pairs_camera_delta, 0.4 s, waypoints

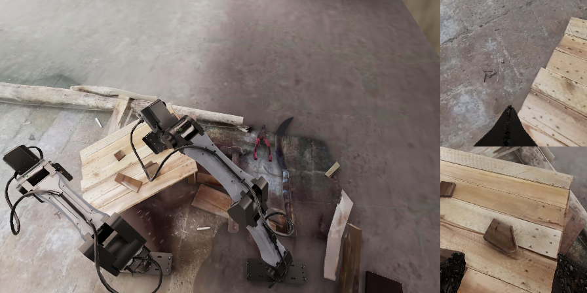R -197 -43 857, -38 -6 92, 70 -67 24, 77. L -522 119 807, -44 19 88, 62 -64 45, 0. Camera 977, 2 -55 -83

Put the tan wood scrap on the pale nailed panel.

done
